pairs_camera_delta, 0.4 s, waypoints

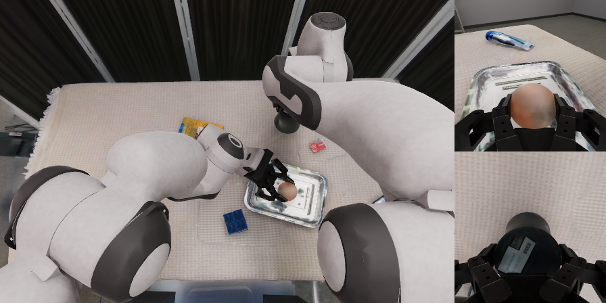R 210 -138 823, 2 39 92, 99 -13 4, 80. L 190 125 825, 81 55 23, -47 82 -32, 50. Camera 854, -1 -36 -93

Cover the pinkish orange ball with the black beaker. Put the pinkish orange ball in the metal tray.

R: position x=-7 y=+115 z=-99 rotation rx=+1.4 ry=-5.3 rz=-13.1 grip=-40 | L: position x=+1 y=+1 z=+9 rotation rx=-0.2 ry=+0.3 rz=-0.3 grip=-40
